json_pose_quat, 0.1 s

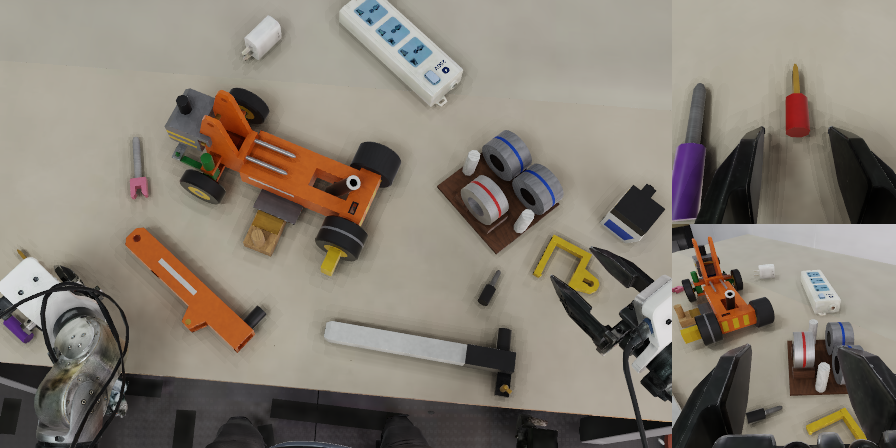R 305 -215 160, 68 71 -20, 72 -69 0, 48. L 242 368 18, 50 64 -58, 80 -60 2, 36. Camera 60 -6 935, 32 5 -95, 15 -99 0
{"right": {"position": [0.305, -0.215, 0.160], "rotation": [0.248, -0.713, -0.303, -0.582], "gripper": 0.048}, "left": {"position": [0.242, 0.368, 0.018], "rotation": [0.195, -0.793, -0.403, -0.412], "gripper": 0.036}}

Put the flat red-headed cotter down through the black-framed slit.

{"left": {"position": [0.247, 0.375, 0.014], "rotation": [0.198, -0.793, -0.402, -0.414], "gripper": 0.037}}
